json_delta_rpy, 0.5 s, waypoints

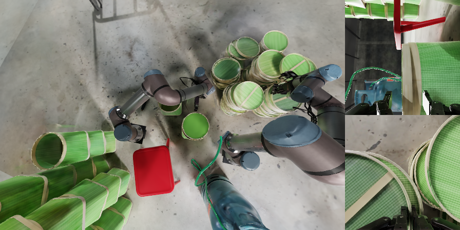R 504 -585 288, 6 7 -100, 21 98 8, 9. L 304 -65 189, -99 -11 -1, 1 -2 -100, 51. Camera 82 1 1137, 14 13 -98, 20 -98 -10

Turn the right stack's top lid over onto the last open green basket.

{"right": {"position": {"x": -34.9, "y": 71.7, "z": 108.2}, "rotation": {"roll": 8.7, "pitch": -5.2, "yaw": 13.7}, "grip": 0.00}, "left": {"position": {"x": 108.3, "y": -28.7, "z": 113.8}, "rotation": {"roll": -31.6, "pitch": -21.6, "yaw": 2.2}, "grip": 0.69}}
